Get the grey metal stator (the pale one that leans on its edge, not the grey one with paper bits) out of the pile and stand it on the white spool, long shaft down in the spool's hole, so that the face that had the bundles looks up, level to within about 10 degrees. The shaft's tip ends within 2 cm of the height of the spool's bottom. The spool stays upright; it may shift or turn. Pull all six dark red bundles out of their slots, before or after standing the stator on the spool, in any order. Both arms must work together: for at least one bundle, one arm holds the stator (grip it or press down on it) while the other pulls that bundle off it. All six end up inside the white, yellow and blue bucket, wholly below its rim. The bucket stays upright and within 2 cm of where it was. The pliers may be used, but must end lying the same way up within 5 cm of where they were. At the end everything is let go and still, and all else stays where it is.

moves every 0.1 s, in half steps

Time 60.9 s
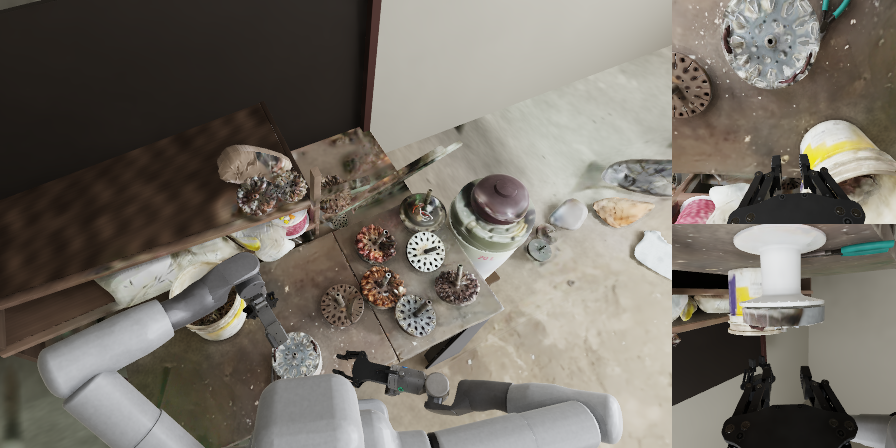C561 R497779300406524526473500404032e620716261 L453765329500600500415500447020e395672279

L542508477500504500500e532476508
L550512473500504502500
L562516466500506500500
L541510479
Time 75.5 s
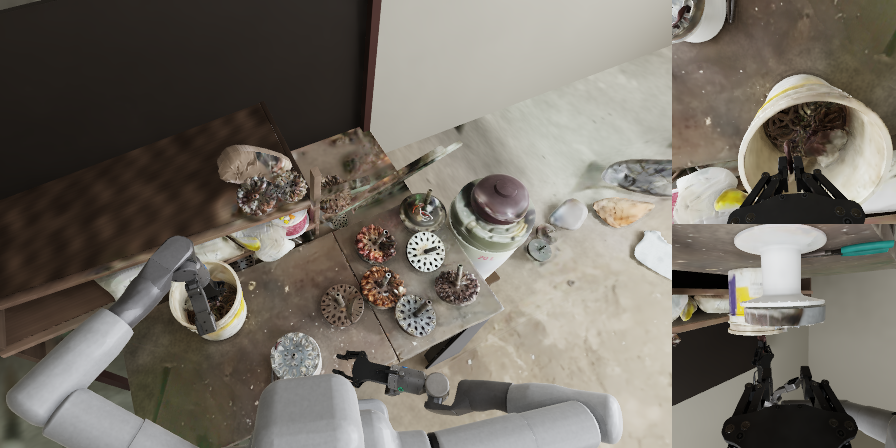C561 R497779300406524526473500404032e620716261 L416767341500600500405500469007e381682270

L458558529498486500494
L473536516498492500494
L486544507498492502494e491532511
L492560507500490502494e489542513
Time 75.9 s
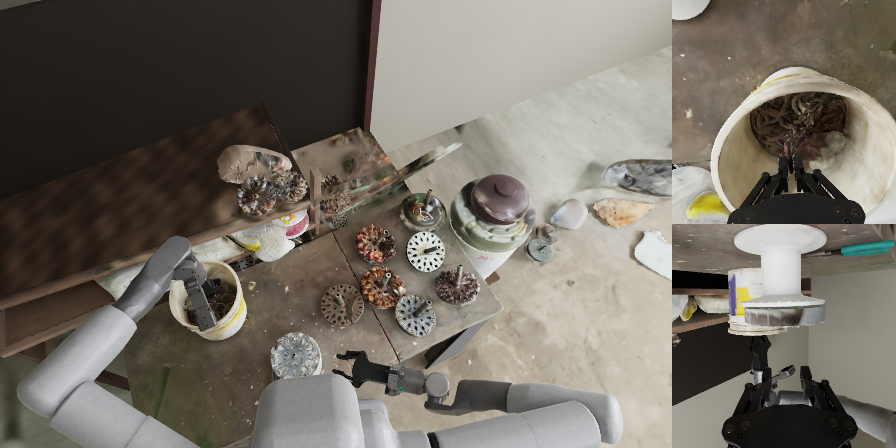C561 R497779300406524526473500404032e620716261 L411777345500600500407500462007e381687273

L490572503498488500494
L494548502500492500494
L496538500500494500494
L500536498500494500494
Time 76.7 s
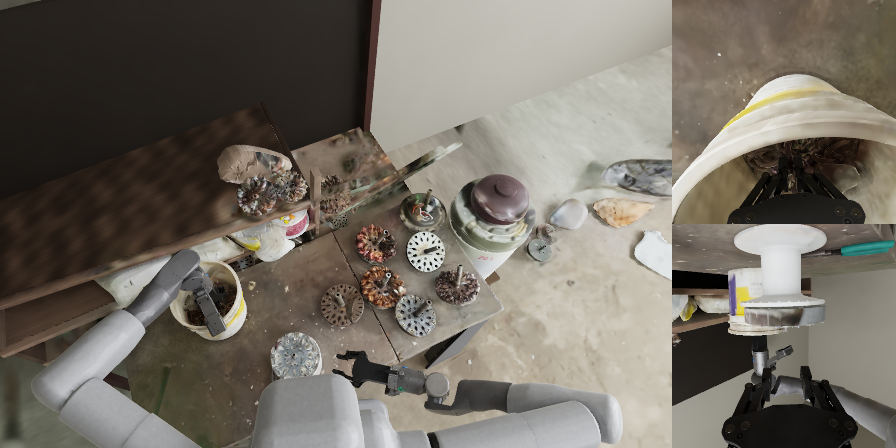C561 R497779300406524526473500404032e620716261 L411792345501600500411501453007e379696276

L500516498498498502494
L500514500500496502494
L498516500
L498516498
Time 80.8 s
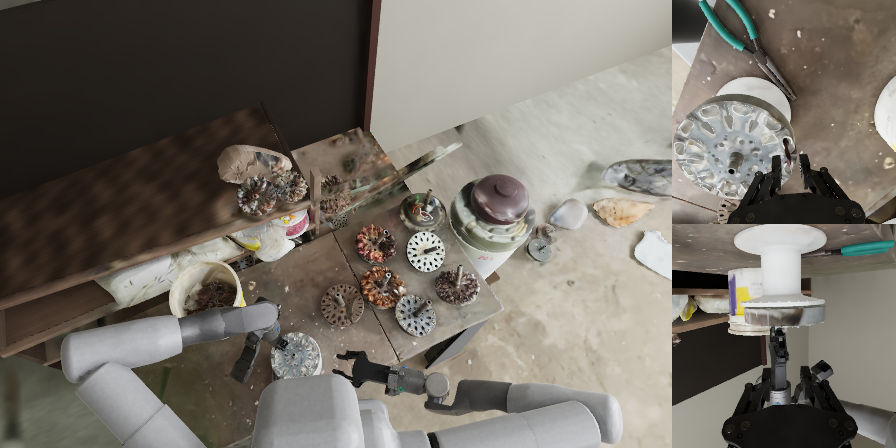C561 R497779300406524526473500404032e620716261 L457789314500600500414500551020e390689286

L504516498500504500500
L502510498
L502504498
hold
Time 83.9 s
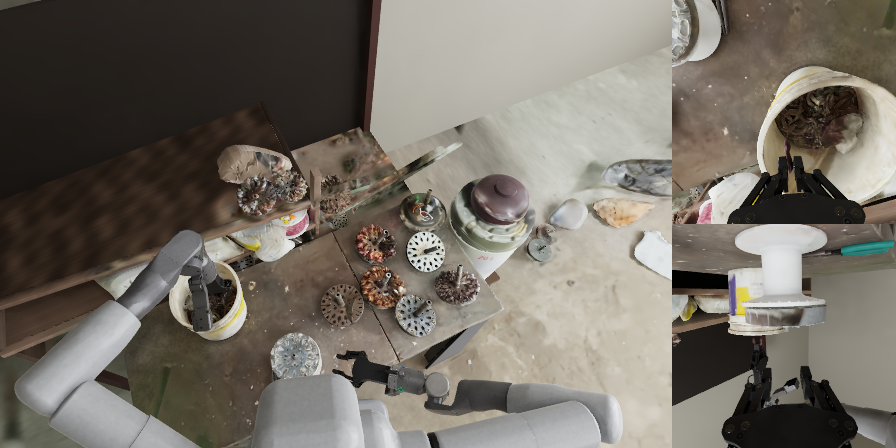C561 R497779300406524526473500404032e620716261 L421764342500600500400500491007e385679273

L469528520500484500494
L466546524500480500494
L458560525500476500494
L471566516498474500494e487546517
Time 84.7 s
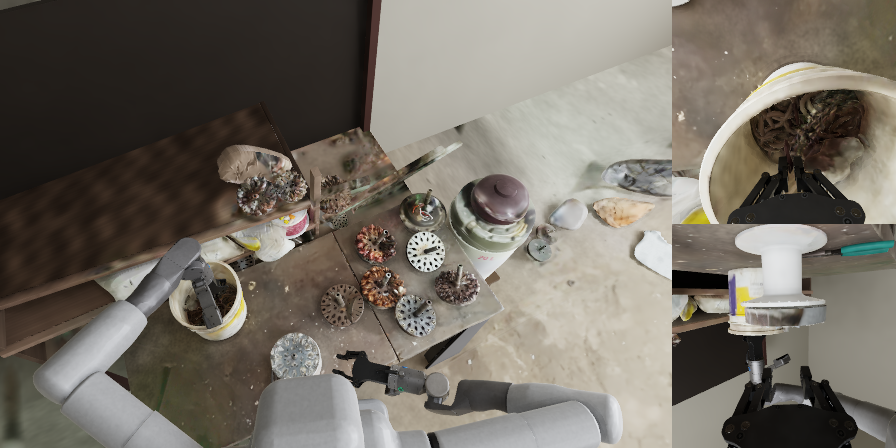C561 R497779300406524526473500404032e620716261 L413785348500600500407500463007e382691278

L500536498500488500494
L498536496500490500494e494528506
L500530496498492500494e492528503
L500524496498492500494
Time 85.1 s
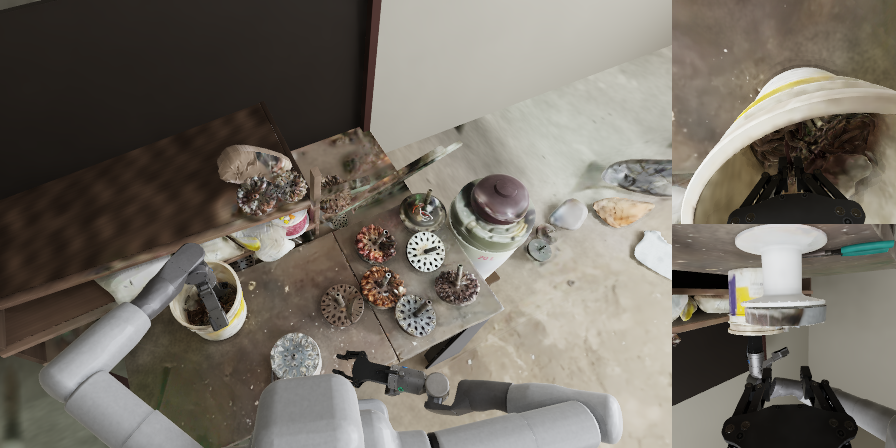C561 R497779300406524526473500404032e620716261 L413791348500600500410500456007e382695279

L500518498500494500494
L500516500500496500494
L500516498500496500494
L498516500500494500494
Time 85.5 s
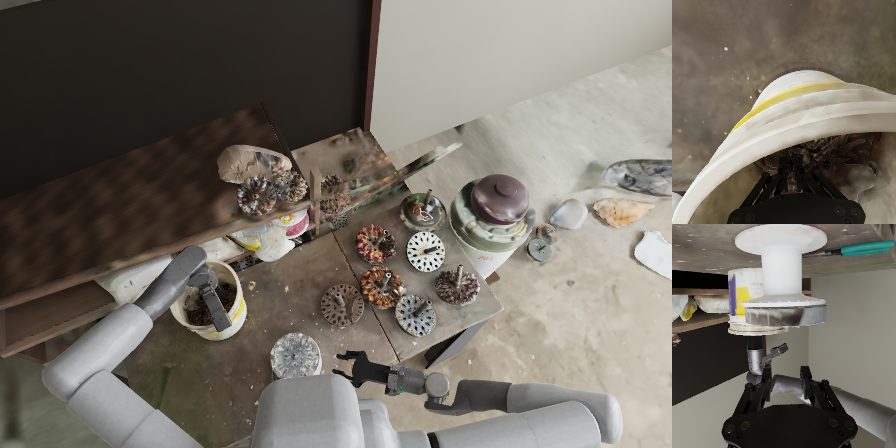C561 R497779300406524526473500404032e620716261 L413795348500600500412500453007e382696280

L500514498
L500510498
hold
hold
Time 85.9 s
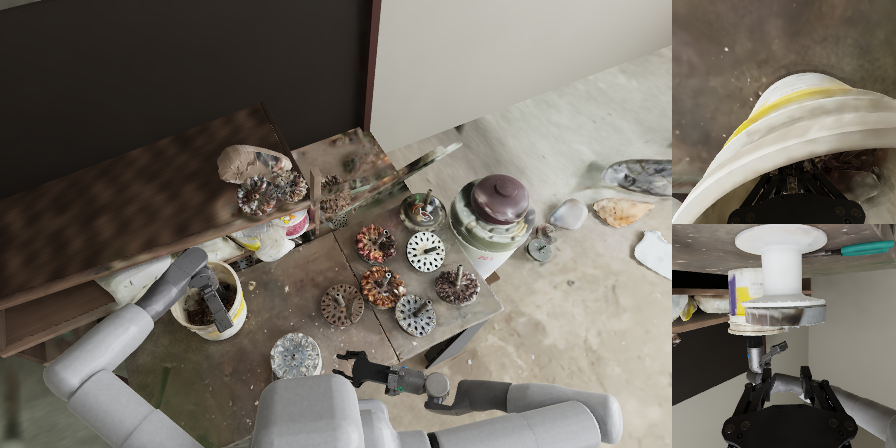C561 R497779300406524526473500404032e620716261 L413796348500600500412500452007e382697280

hold
hold
L498458500500498500524
L498414500500498500524
L500390506502500500519
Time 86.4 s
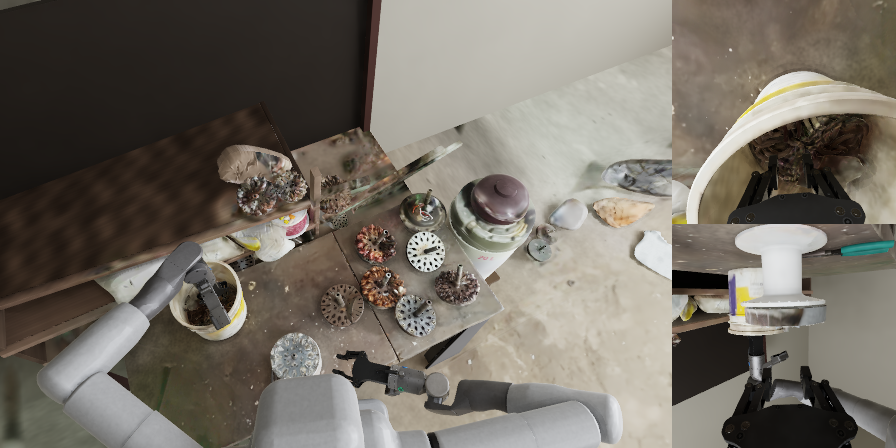C561 R497779300406524526473500404032e620716261 L413786347500600498413499451028e381693278

L500390506
L500390506
L499390508
L498432508e511462487
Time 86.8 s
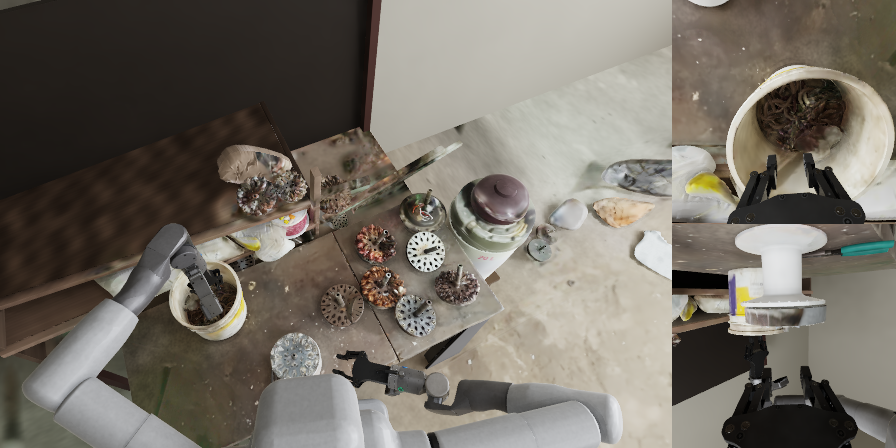C561 R497779300406524526473500404032e620716261 L413766348500600499413500451029e382686275

L498476506e506478494
hold
hold
hold
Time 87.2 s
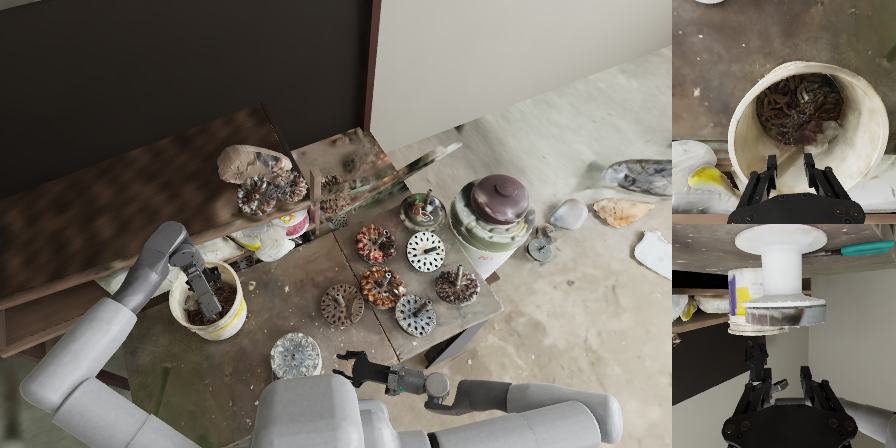C561 R497779300406524526473500404032e620716261 L413765348500600499413499451029e383684275

hold
hold
hold
hold
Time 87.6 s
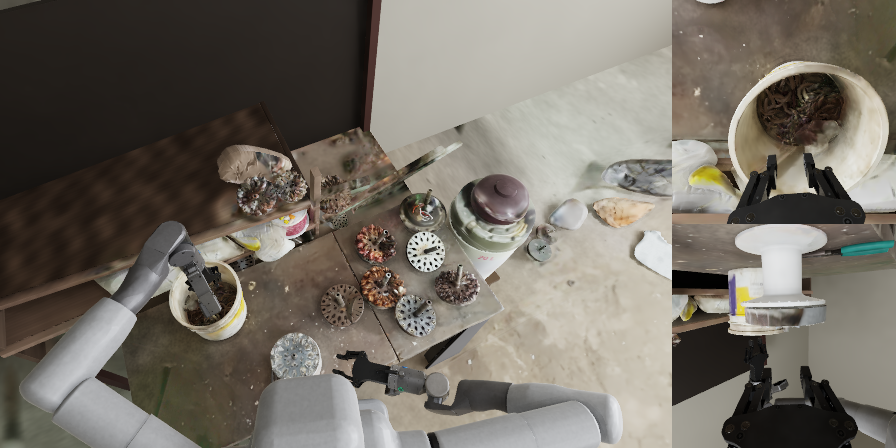C561 R497779300406524526473500404032e620716261 L413765348500600499413500451029e383684274

hold
hold
hold
hold
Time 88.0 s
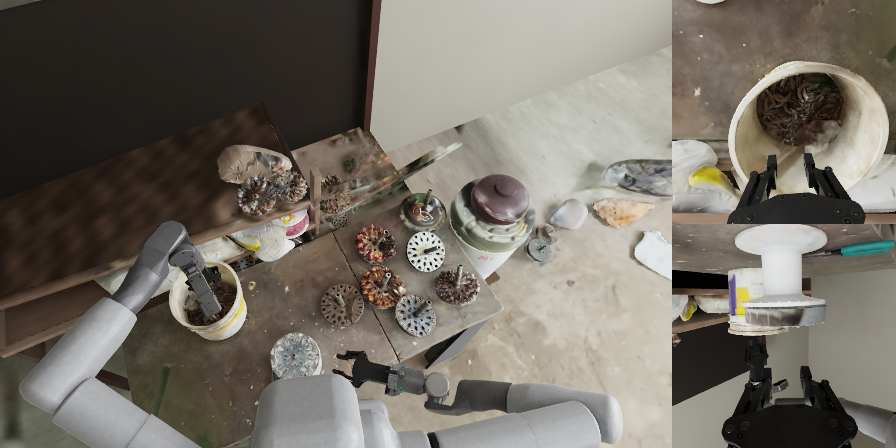C561 R497779300406524526473500404032e620716261 L413764348500600499413500451029e383684274

hold
hold
hold
hold
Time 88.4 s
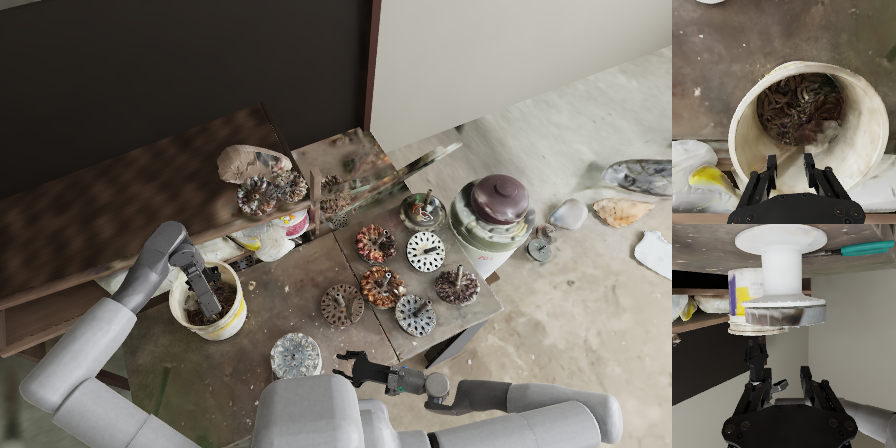C561 R497779300406524526473500404032e620716261 L413764348500600499413500451029e383684274

done
